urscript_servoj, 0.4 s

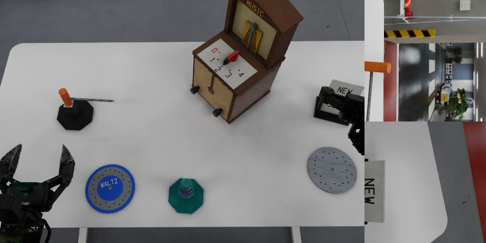R joints -16 -22 -13 -104 -38 67 -24, 584 -427 119, 74 -22 -64, -29 -96 0, 94. L joints 30 1 16 -121 6 1 -12, 437 322 155, 100 1 -8, 1 -100 -3, 94. Camera 139 -4 858, 44 1 -90, 0 -100 -1
servoj([-0.2823, -0.3906, -0.2277, -1.8200, -0.6669, 1.1697, -0.4156]) # right
rq_move(0) # right
servoj([0.5218, 0.0142, 0.2715, -2.1199, 0.1069, 0.0168, -0.2090]) # left
rq_move(0) # left

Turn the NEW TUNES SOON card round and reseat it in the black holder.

servoj([-0.2929, -0.4087, -0.2193, -1.7830, -0.6630, 1.1519, -0.3981]) # right
